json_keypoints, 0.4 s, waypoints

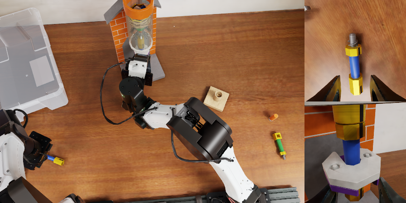R 488 25 137, 97 -25 -5, -25 -97 -1, 42. L 191 369 57, 1 0 -100, 89 -46 0, 32. Camera 23 29 893, 37 -3 -93, -8 -100 0
{"right": {"points": [371.4, 54.3, 143.8, 495.2, 54.9, 137.8, 479.8, -5.4, 137.2]}, "left": {"points": [189.9, 368.6, 176.9, 213.6, 357.2, 56.9, 167.7, 381.2, 56.8]}}

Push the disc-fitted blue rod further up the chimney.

{"right": {"points": [371.3, 56.3, 141.3, 495.0, 59.5, 134.1, 481.1, -0.6, 134.1]}, "left": {"points": [190.0, 368.5, 176.9, 213.5, 357.2, 57.0, 168.0, 381.1, 56.8]}}
